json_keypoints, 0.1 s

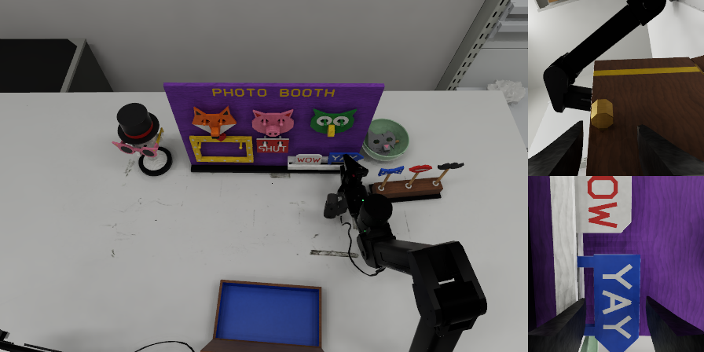R 504 -197 93, 98 19 -1, 1 1 100, 46. L 27 43 149, 22 -97 6, 25 0 -97, 38. Camera 5 0 908, 49 1 -87, 1 -100 -1
{"right": {"points": [386.7, -219.9, 94.0, 504.2, -196.8, 60.0, 504.6, -196.4, 126.0]}, "left": {"points": [1.1, 159.6, 142.6, 34.3, 42.7, 121.4, 19.8, 42.7, 177.3]}}

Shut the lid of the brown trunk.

{"right": {"points": [371.6, -222.1, 100.7, 489.3, -199.0, 67.5, 489.4, -198.7, 133.4]}, "left": {"points": [2.7, 149.5, 145.7, 35.9, 32.3, 125.7, 21.9, 33.1, 182.2]}}
